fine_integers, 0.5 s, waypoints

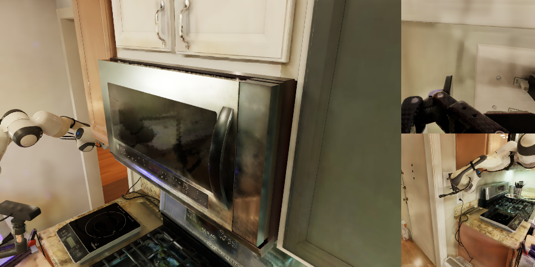R 796 -100 363, 94 -7 -34, 34 -1 94, 88. Camera -126 -1543 1008, 70 62 -35, 67 -74 0
79648,-10016,36281,14887,13990,9676,8800

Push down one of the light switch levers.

77834,-10062,33287,15370,14217,9543,8800
